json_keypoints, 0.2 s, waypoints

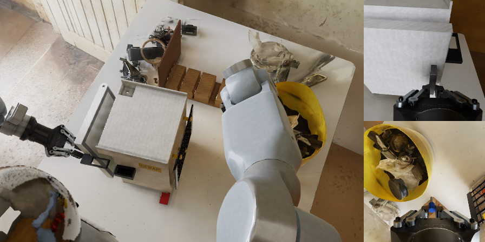R 544 -122 265, 37 14 -92, -75 63 -21, 13. L 286 194 130, 20 -82 -54, -97 -25 2, 12. Camera 43 -229 1156, 40 22 -89, 47 -88 0
{"right": {"points": [499.1, -138.5, 375.1, 555.8, -131.7, 268.3, 531.3, -111.3, 261.5]}, "left": {"points": [261.3, 292.5, 194.0, 270.2, 190.0, 130.1, 301.3, 198.2, 129.4]}}

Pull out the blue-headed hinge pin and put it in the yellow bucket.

{"right": {"points": [502.0, -152.9, 361.5, 554.1, -148.0, 253.0, 539.4, -135.3, 248.4]}, "left": {"points": [260.2, 305.4, 198.8, 275.8, 204.1, 135.8, 295.1, 209.1, 135.7]}}
